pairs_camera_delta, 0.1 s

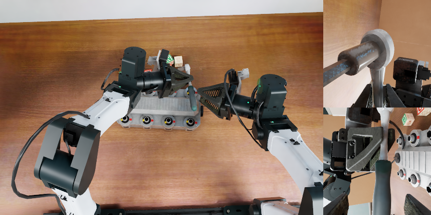R 117 -32 756, -89 -26 37, 24 41 88, 53. L 79 -84 797, 95 -8 29, 22 -47 -85, 11. Camera 892, -1 -35 -94

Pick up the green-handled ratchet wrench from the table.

R: position x=-9 y=-3 z=+6 rotation rx=-0.5 ry=-0.5 rz=+0.9 grip=+1 | L: position x=+0 y=+0 z=+0 rotation rx=+0.1 ry=+0.0 rz=+0.0 grip=-11
